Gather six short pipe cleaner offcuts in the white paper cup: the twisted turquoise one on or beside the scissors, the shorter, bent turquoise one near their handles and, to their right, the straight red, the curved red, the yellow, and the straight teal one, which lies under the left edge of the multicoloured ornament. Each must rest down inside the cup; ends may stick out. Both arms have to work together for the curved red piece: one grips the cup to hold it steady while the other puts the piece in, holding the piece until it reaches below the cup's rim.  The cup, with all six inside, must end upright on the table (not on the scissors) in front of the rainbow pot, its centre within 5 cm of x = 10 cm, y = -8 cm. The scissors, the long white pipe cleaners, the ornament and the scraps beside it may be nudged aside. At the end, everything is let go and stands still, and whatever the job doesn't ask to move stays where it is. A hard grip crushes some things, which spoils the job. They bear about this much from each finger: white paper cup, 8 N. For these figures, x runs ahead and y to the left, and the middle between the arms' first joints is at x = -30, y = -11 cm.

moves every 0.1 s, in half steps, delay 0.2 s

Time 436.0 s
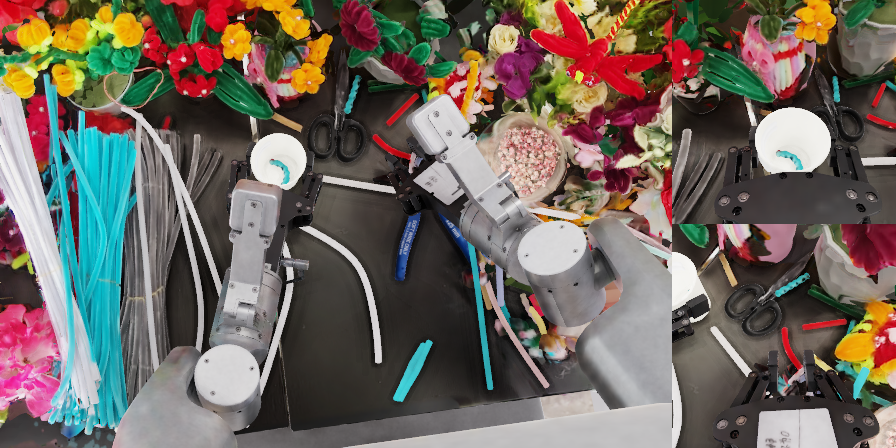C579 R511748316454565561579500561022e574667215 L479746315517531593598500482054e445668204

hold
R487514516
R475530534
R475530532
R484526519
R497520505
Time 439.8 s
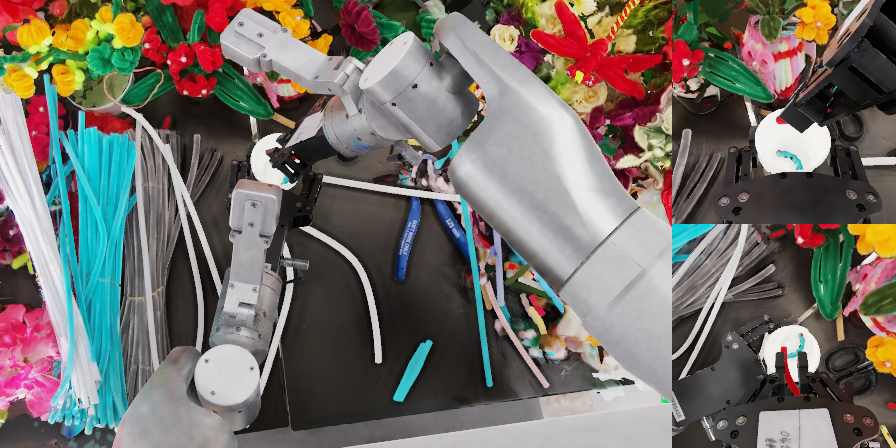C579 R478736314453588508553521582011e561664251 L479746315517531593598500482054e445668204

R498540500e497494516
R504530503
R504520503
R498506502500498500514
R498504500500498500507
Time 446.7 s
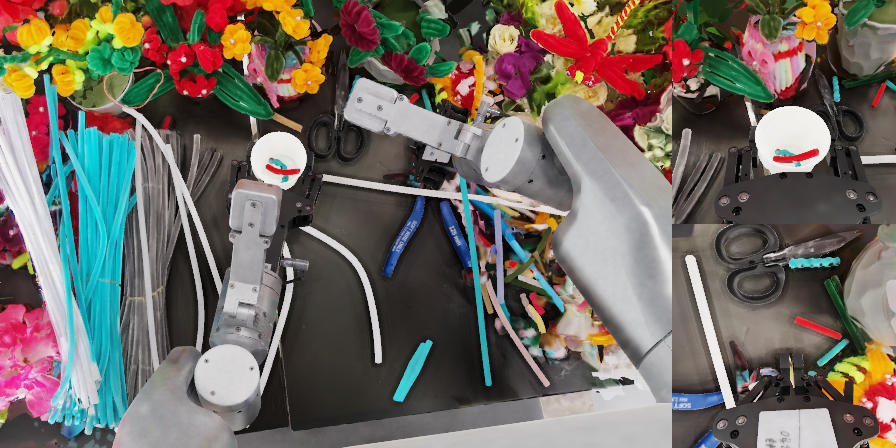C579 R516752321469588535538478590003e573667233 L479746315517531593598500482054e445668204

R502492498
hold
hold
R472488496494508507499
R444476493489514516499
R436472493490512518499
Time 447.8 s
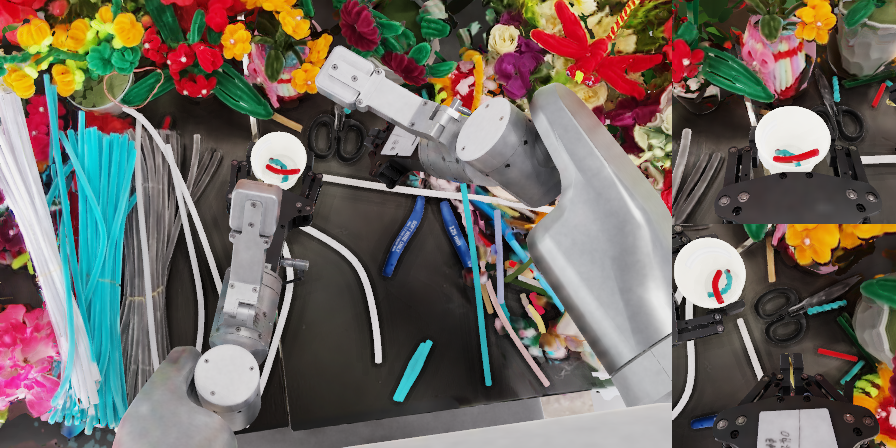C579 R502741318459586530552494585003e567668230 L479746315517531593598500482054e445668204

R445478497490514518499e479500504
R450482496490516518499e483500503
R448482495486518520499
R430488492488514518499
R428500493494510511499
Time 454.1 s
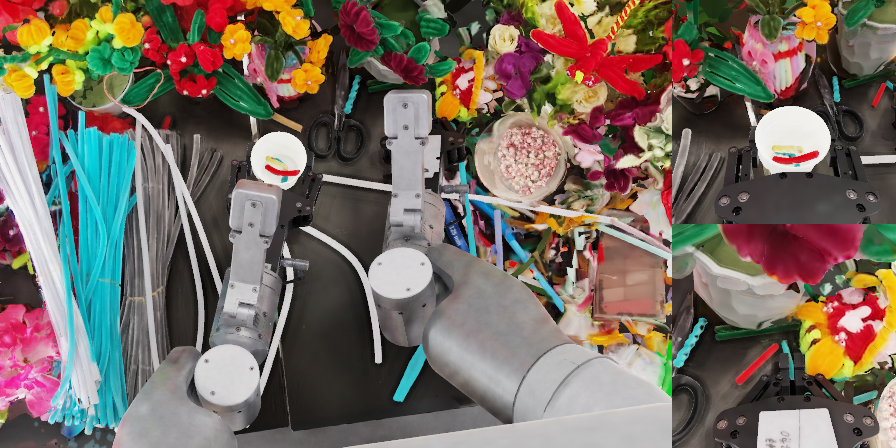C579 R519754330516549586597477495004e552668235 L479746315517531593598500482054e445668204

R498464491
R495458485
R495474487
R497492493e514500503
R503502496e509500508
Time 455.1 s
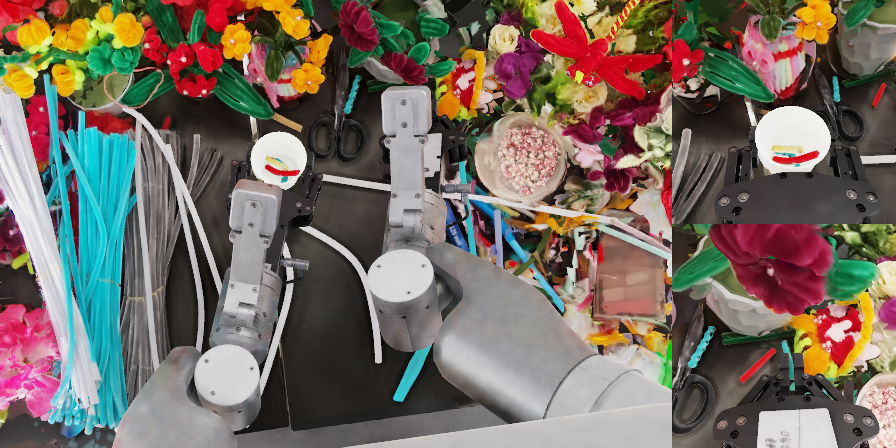C579 R519747329515549586597477496004e560668232 L479746315517531593598500482054e445668204

R479492494490488500498
R460484486480478500498
R450474484475472501498
R450474484476472499498
R452472486476472499498
R448472485476472499498
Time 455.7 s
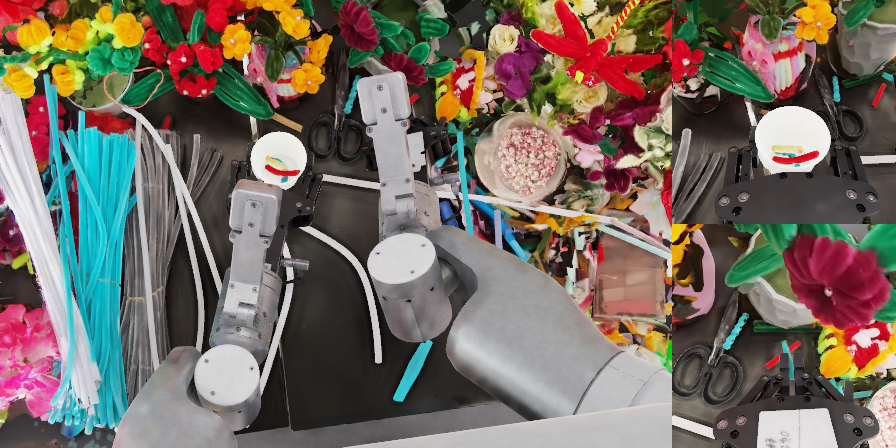C579 R511744326503561579596477515004e565668231 L479746315517531593598500482054e445668204

R451470490478472499498
R451472490476472499498
R455474491476472499498
R453472492478472499498
R453474490478472499498
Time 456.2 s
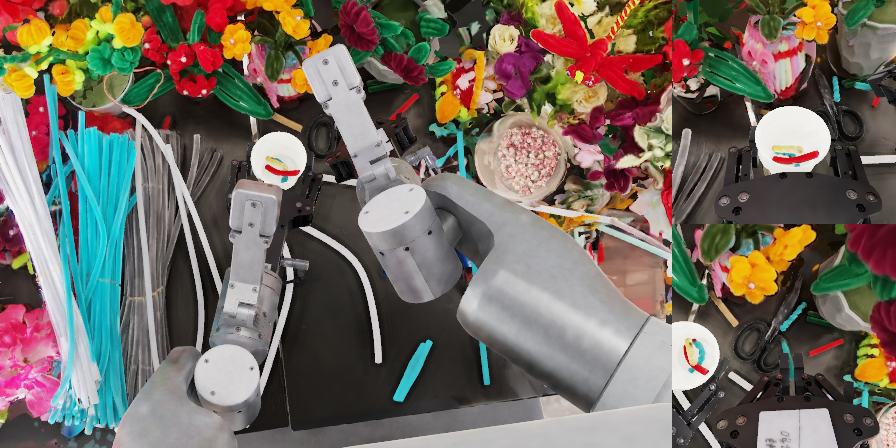C579 R499739321486579560588483543003e570667237 L479746315517531593598500482054e445668204

R453472492476472499498
R460476494476474497498
R464480497478474498498
R453492490482478498498e479476563
R439498489486484499498e464478556
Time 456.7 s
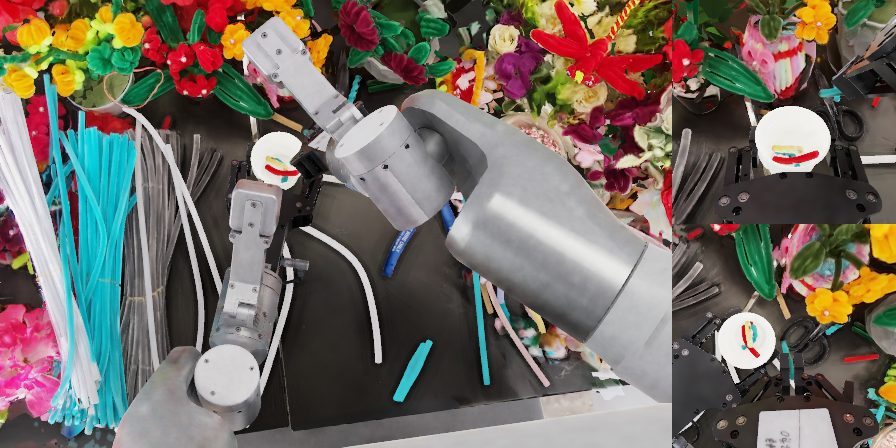C579 R488734317475590535574495567003e568664249 L479746315517531593598500482054e445668204

R455518491494490499498
R480536498
R500548498
R500544498
R498530498
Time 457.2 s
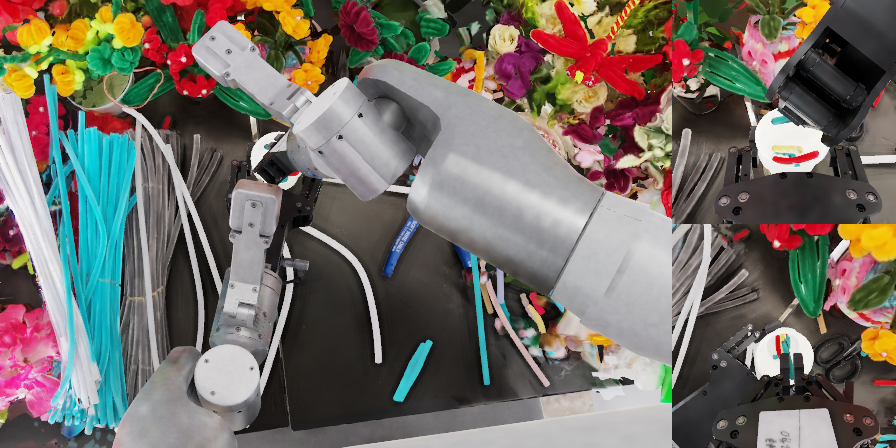C579 R479738315472593526568500574003e563660258 L479746315517531593598500482054e445668204

R500520498e497492516
R498508500500500500514e501492515
R505504505500500498511
R504502503500500498509
hold
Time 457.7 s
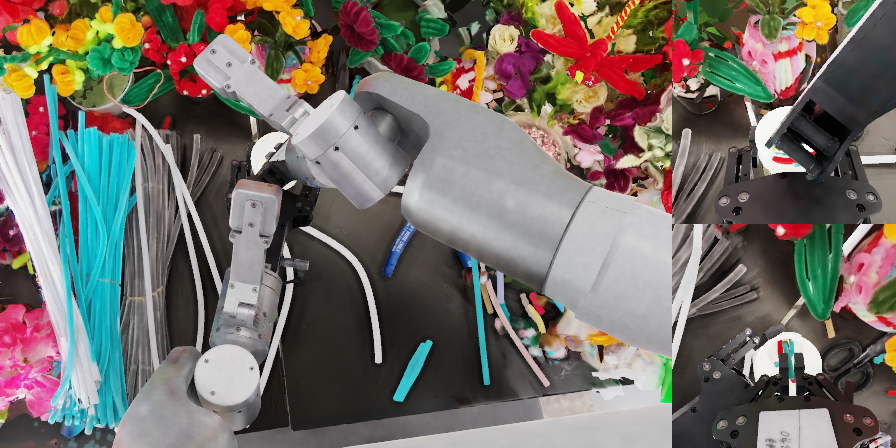C579 R478744315472593525568500574009e562659260 L479746315517531593598500482054e445668204

hold
hold
R500490498
R500478500
R504460501
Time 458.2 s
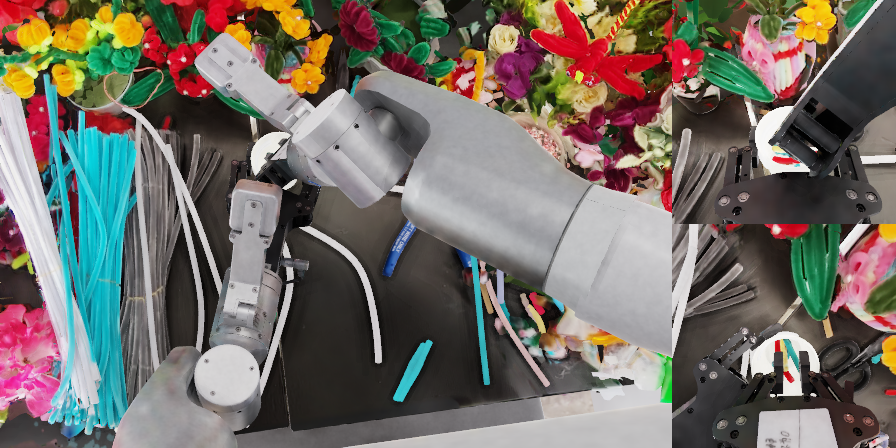C579 R479744315473593525568500574013e562659260 L479746315517531593598500482054e445668204

R512450502
R523468507509514506500
R531490510519526508500e535518458
R539508498519532508505e534522446
R537506499521530508505
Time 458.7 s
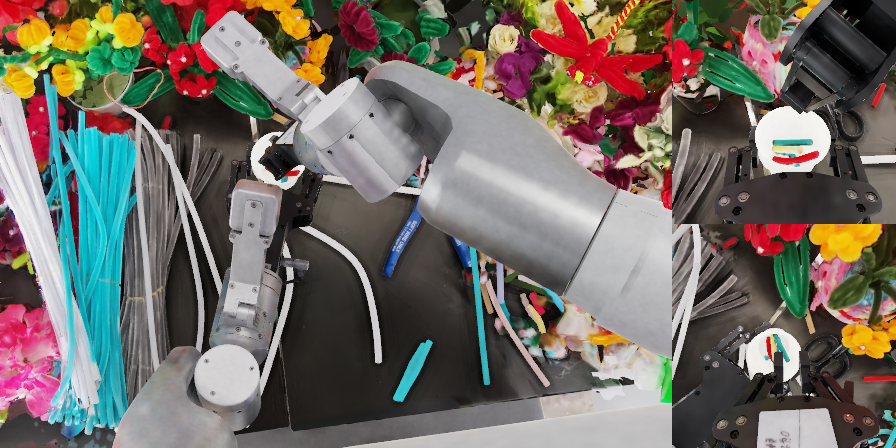C579 R482735318473591532572497569013e566660257 L479746315517531593598500482054e445668204

R537508499521530508506
R539510500519532508500
R537512499519532508505
R539514500521532508500
R537520499519532508500
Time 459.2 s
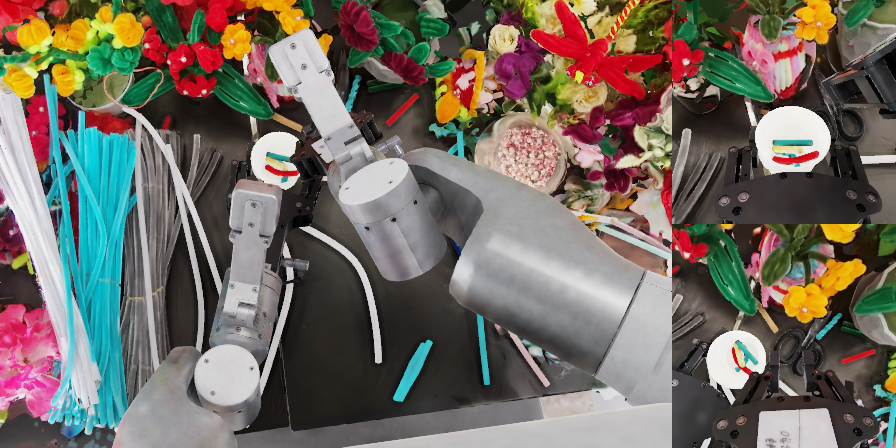C579 R491736320479580557589492545021e571665244 L479746315517531593598500482054e445668204

R537524497519532508500
R536528501519530508500
R539532500519530508500
R536532501517530506500
R529530498515524505500
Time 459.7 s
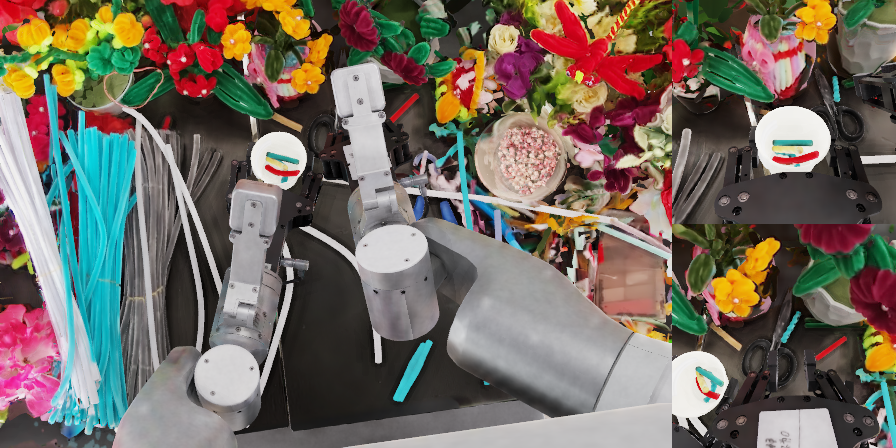C579 R500739322492565575599494516023e569667235 L479746315517531593598500482054e445668204

R523524499511520504500
R515516497506512501500
R511510498504508501500
R512510500505510503500
R512512500505510503500
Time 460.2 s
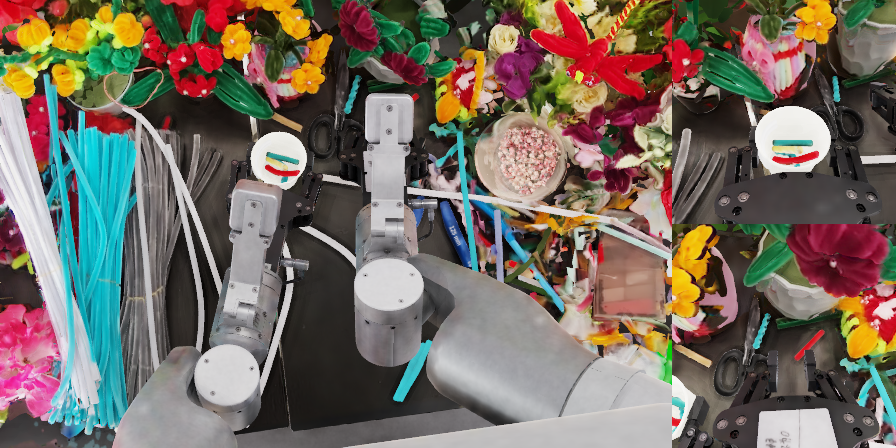C579 R506744323503556583600497498023e562668232 L479746315517531593598500482054e445668204

R511512498506510501500
R512510500506510501500
R510508502506510501500e487498514
R509506504506508501500e490498516
hold
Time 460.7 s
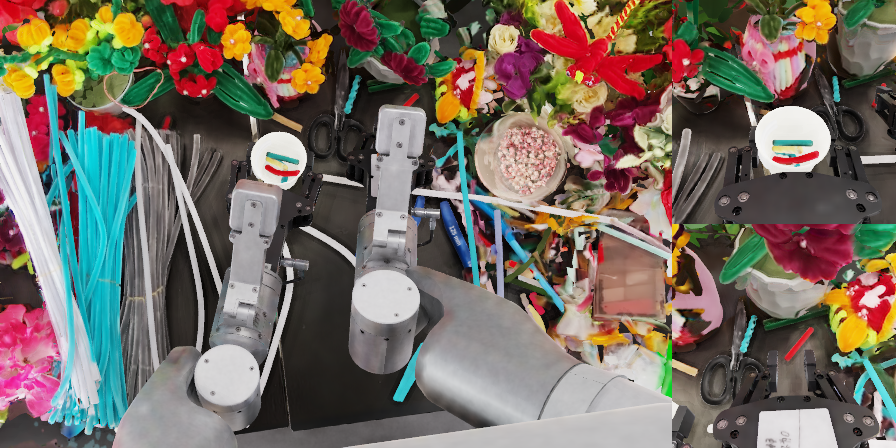C579 R509747323510552585599499489023e559668232 L479746315517531593598500482054e445668204

hold
hold
hold
R502514519
R504530538
R504520529
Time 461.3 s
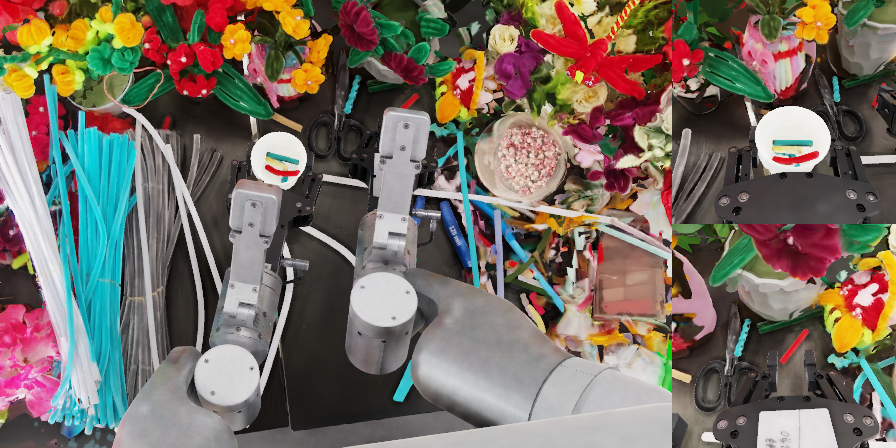C579 R510748324511550586599500487023e557668234 L479746315517531593598500482054e445668204

R503516517
R500520510
R503518507
R500512498
R501508496500500500477
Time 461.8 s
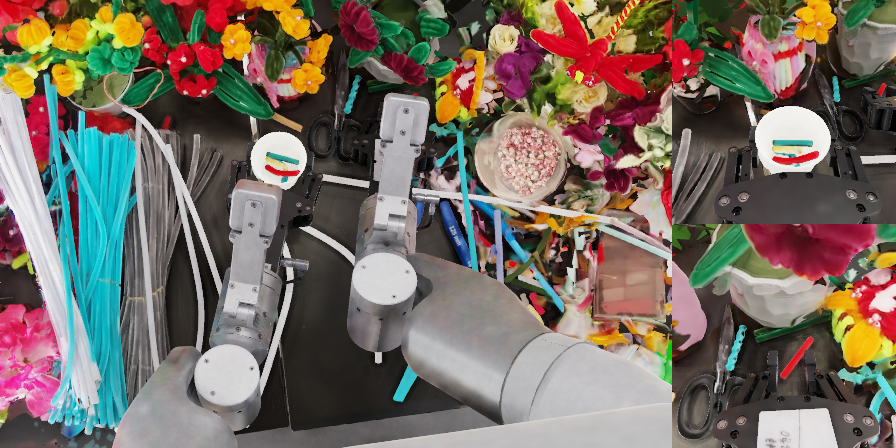C579 R510753329512550586599500487023e551667239 L479746315517531593598500482054e445668204

R498508498498500500477e501498513
R500506498498500500487e503498513
hold
R504492499
R504480499
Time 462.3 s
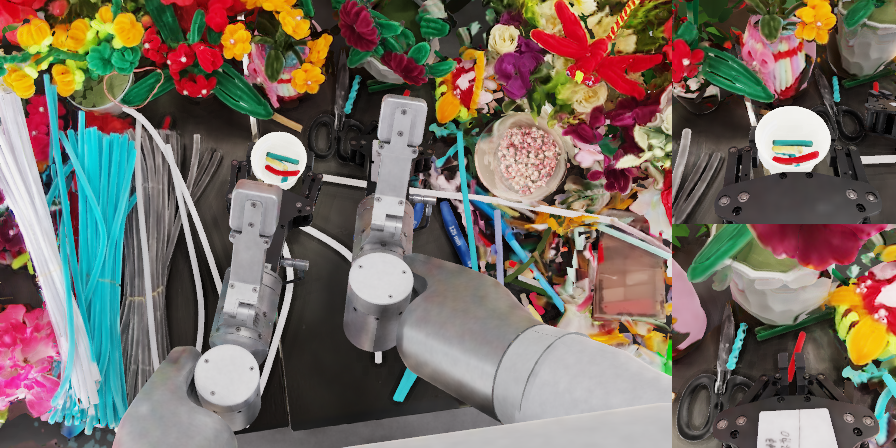C579 R510754329512550586599500486006e550666241 L479746315517531593598500482054e445668204

R497466493
R493460486
R492474488
R497492493
R503500496
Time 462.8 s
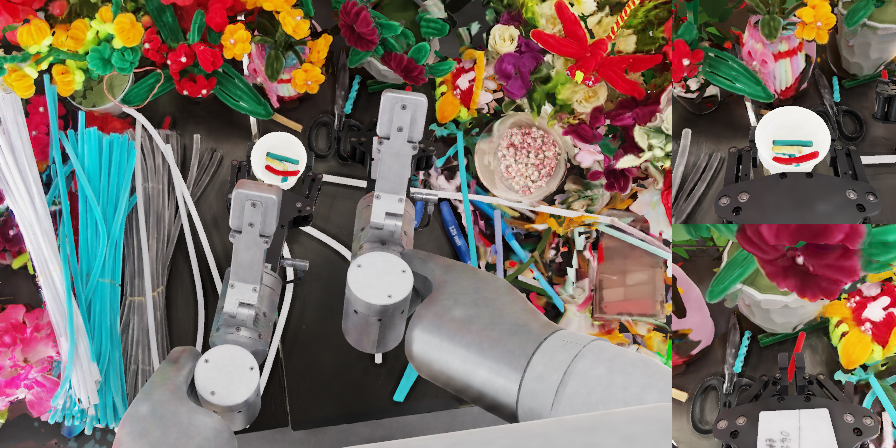C579 R510748328512550586599500486006e556667239 L479746315517531593598500482054e445668204

hold
hold
hold
hold
hold
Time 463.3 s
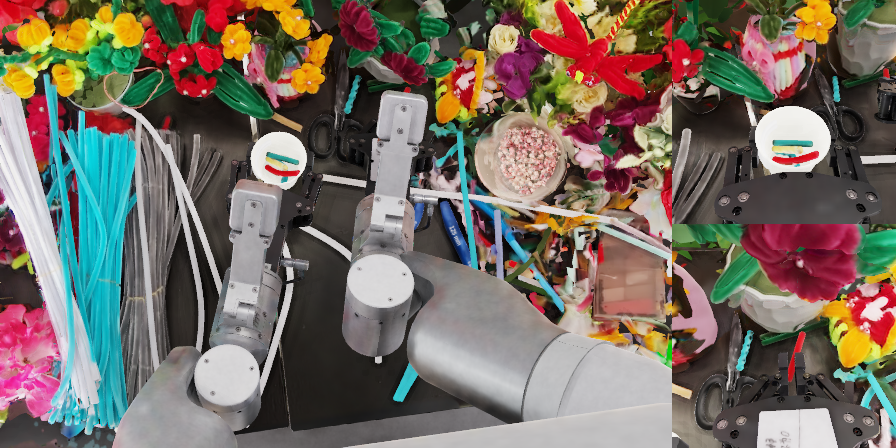C579 R510747327512550586599500486005e558667239 L479746315517531593598500482054e445668204

R487492493491488496496
R472484488479476494496
R468474489477472493496
R468472489477470493496
R465472491477470493496
R467470493479472494496
R465470493479472494496
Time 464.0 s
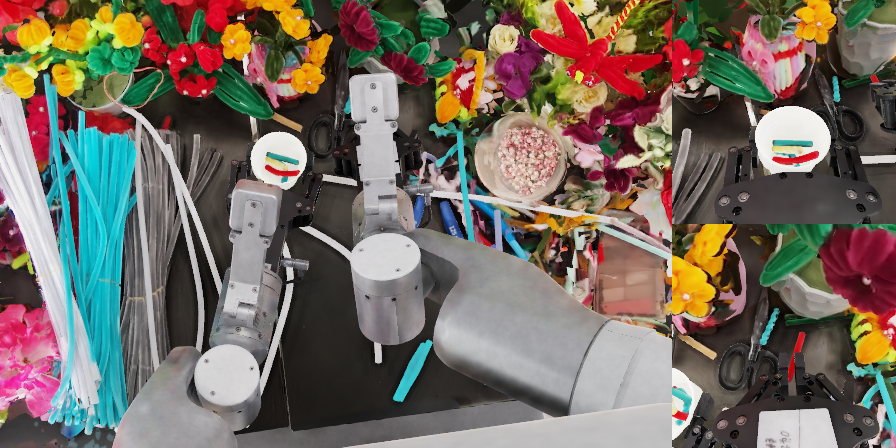C579 R503744323499566575599492509005e567666241 L479746315517531593598500482054e445668204

R467470493477472493496
R468470496477472493496
R470470498479472494496
R470470498479472494496
R470470498477472493496
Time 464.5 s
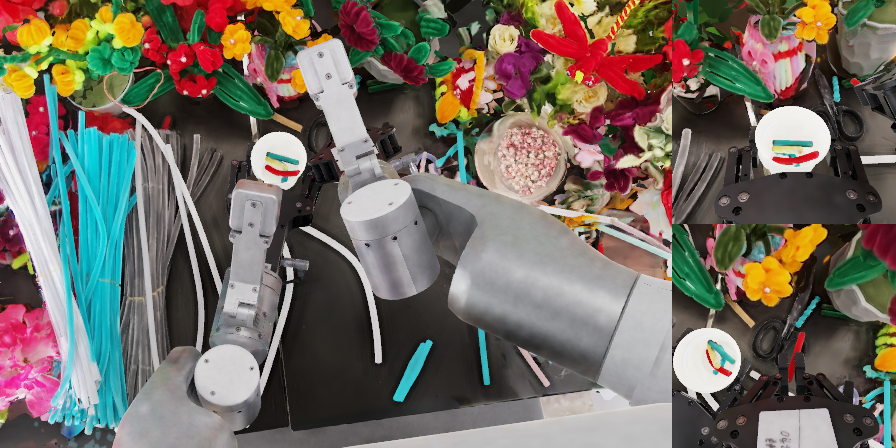C579 R495739319487582556592489536005e572664248 L479746315517531593598500482054e445668204

R471470500477472493496
R469470500477472493496
R474476499477472493496
R475480501477472493496
R460488494481476494496
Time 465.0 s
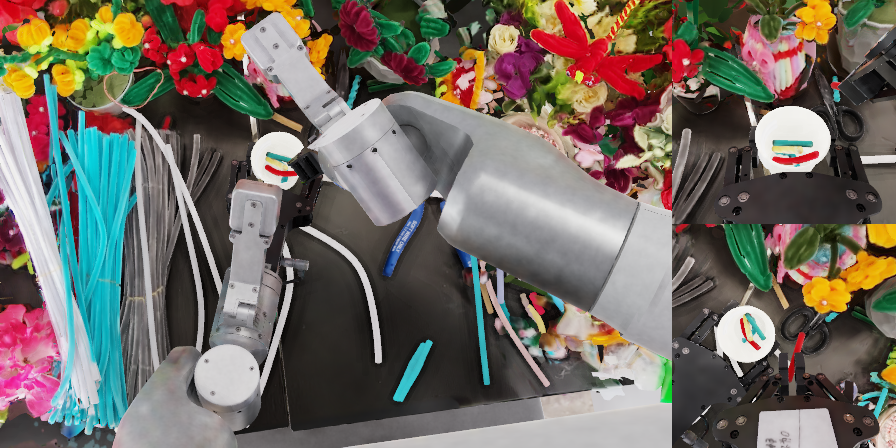C579 R489734316482593532579494561005e569659258 L479746315517531593598500482054e445668204

R442492486485480495496
R454518484490490498496e461472541
R476538495e481474535
R503550507
R502548502
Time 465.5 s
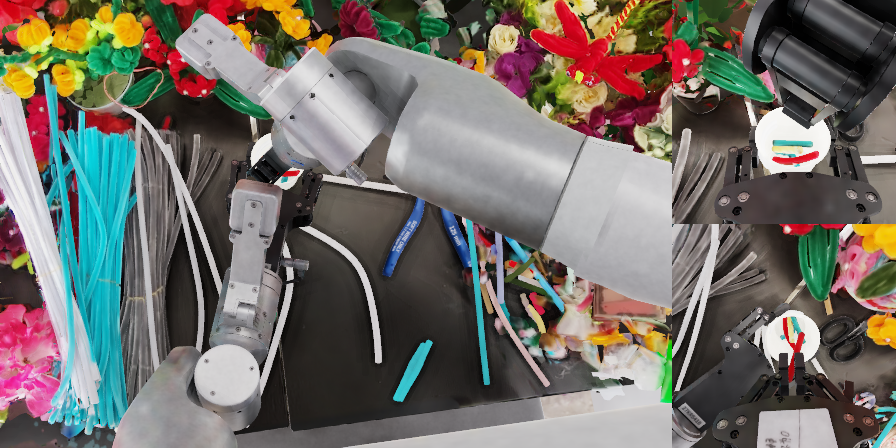C579 R479735312481597516568501573005e561654268 L479746315517531593598500482054e445668204

R500534502
R500520500
R495506503502500500514
R496500501500500500509e498490512
R496500501500500500507e500490512
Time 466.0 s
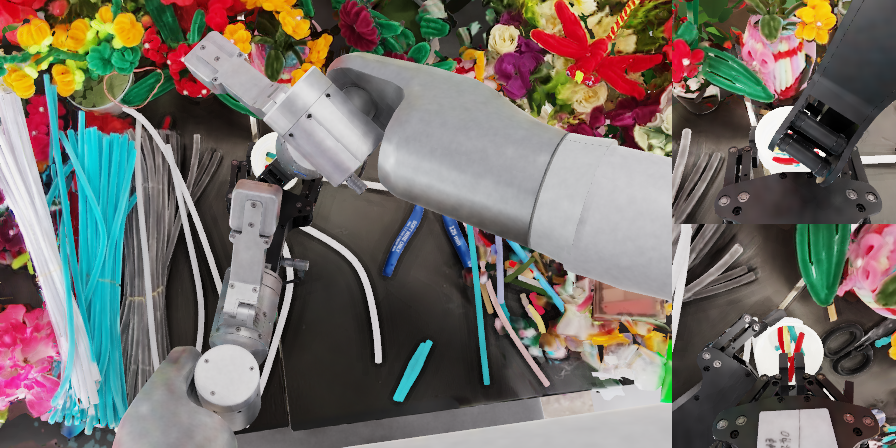C579 R480743313483597516568500573006e558652270 L479746315517531593598500482054e445668204

R501498506
R501498504
hold
R500492500
R500484500
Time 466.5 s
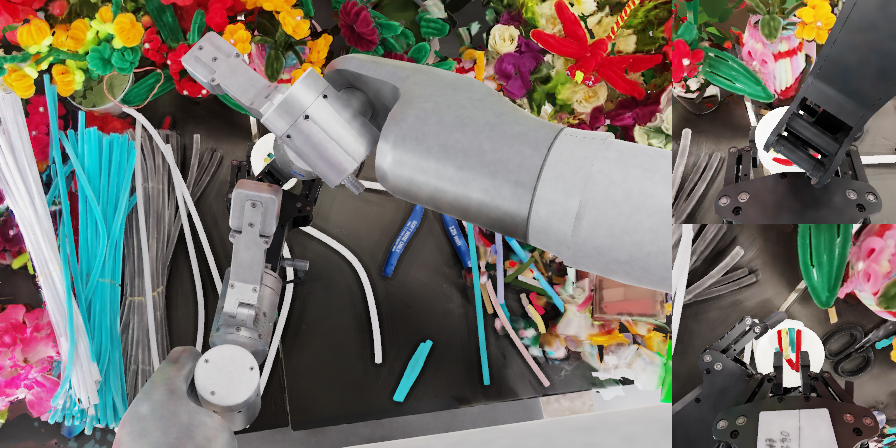C579 R480744313483597516568500573014e558651272 L479746315517531593598500482054e445668204

R503464505
R509450506
R512464513511510506500e536498501
R513486515520520510500e540510486
R519502508520524510500
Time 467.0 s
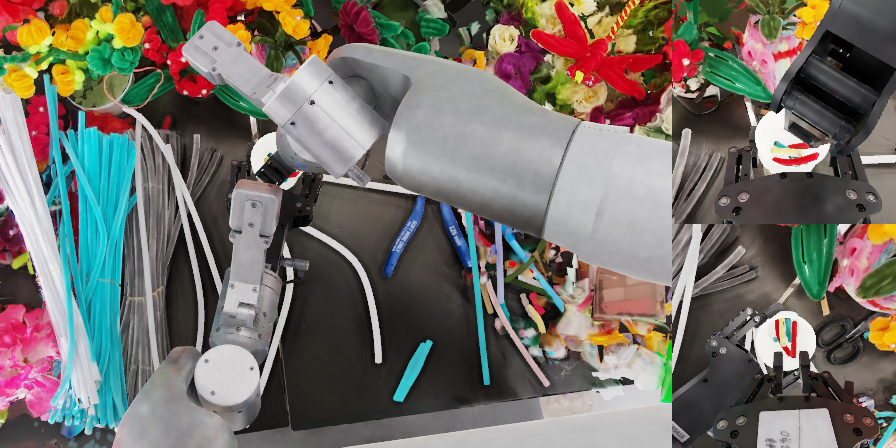C579 R481736314482597518569499572014e562651271 L479746315517531593598500482054e445668204

R516504503520526510500
R515502505520526510500
R514502501520524510500
R515504505520524510500
R516506503520526510500
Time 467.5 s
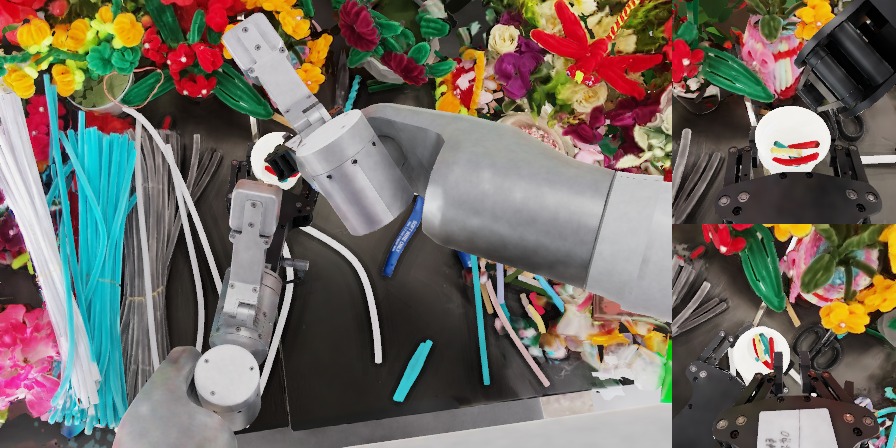C579 R484735318480589542584493554014e569655265 L479746315517531593598500482054e445668204

R516506503520526510500
R514508503520526510500
R513510505520526510505
R514512501520524510505
R525524509518522510500
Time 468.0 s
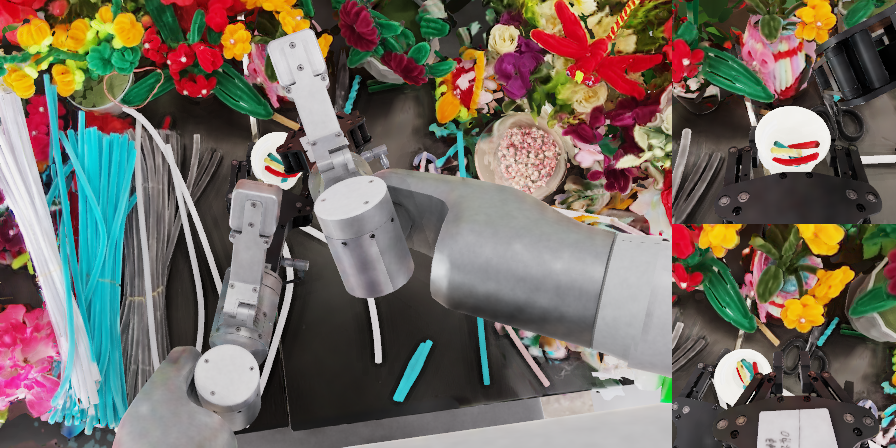C579 R488735322484576563595493532014e570660257 L479746315517531593598500482054e445668204

R530534514515520507500
R530532514511516504500e483512474
R520526510509512504500e482510478
R517524508507512504500
R513520507505508503500
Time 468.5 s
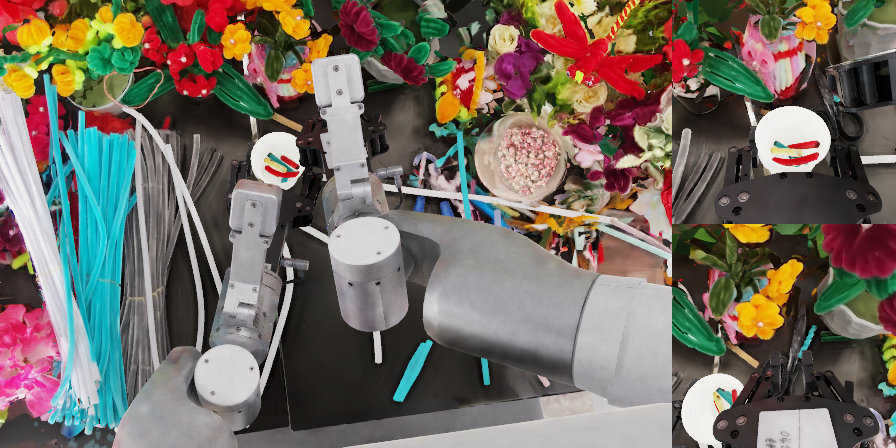C579 R494740326491564577599497514018e567663251 L479746315517531593598500482054e445668204

R507516506505506503500
R509512506504506503500
R505512503504504503500
R507510504504504503500
R508512502504504501500
